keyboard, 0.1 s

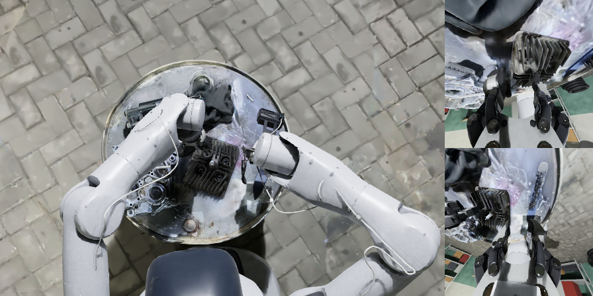R 97 1188 180, -11 99 13, 96 14 -26, 36. L -79 1257 222, 8 98 -17, 99 -10 -13, 49. Camera 1331, 0 98 17, 100 0 0

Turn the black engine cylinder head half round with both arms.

R> a23 f6 s12 k1 e4 j1 x1
